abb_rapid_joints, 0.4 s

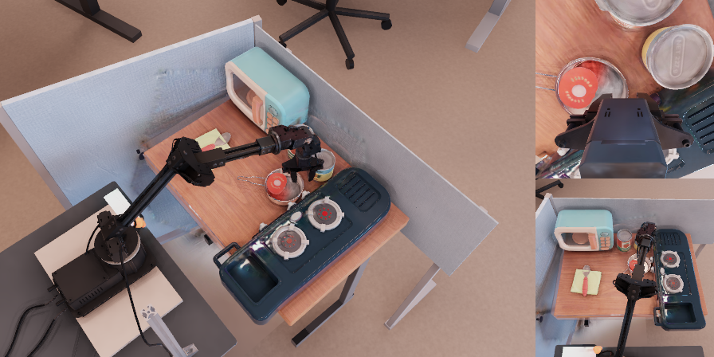R joints -12 47 -36 -2 77 -70, 446 -102 63, 1 -2 -100, 84 -54 2, 28. Camera -10 -542 1068, 33 41 -85, 79 -62 0
MoveAbsJ [-12.5,46.5,-35.9,-2.1,76.7,-70.0], vmax, fine, tool0;
g_MoveTo 27.8;

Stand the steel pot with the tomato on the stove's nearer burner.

MoveAbsJ [-12.7,49.4,-33.0,-1.9,70.9,-70.1], vmax, fine, tool0;
g_MoveTo 27.1;
